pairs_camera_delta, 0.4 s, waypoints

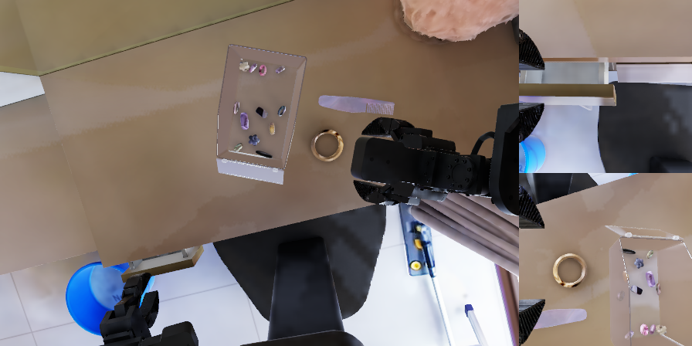R 167 -22 709, -33 -12 94, 15 -99 -7, 71. L -217 222 873, 2 -35 94, 27 91 33, 33. Camera 855, -8 15 -99

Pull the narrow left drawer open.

R: position x=+0 y=+0 z=+0 rotation rx=+0.0 ry=+0.0 rz=+0.1 grip=+1 | L: position x=+8 y=-15 z=+61 rotation rx=-0.2 ry=+0.1 rz=+0.0 grip=-1
